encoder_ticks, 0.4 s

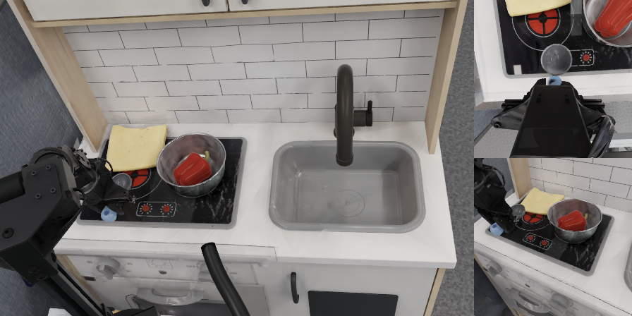R joints 29 -4 47 -11 35 38, 230 103 137, 24 -2 -97, -3 -100 1, 22. Camera -195 -258 794, 61 20 -76, 15 -98 -15
2381,2001,2577,1923,2450,2483,22

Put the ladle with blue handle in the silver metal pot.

2262,2038,2470,2013,2574,2146,3
